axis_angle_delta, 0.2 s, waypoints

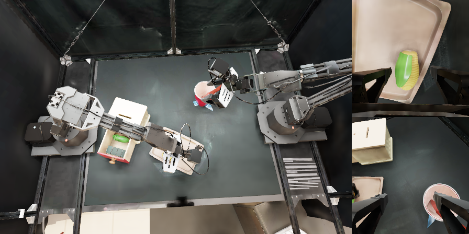R 69 -112 222, 26 66 -70, 89 -44 -8, 67. L -133 42 27, 1 1 -100, -98 22 -1, 66. Camera -305 9 926, 37 0 -93, -5 -100 -2

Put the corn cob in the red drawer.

right rotation: -0.97 -0.03 0.22 0.1
left position: 0.3 0.5 -0.8; rotation: 0.96 -0.28 -0.02 0.9; gripper: 2.7
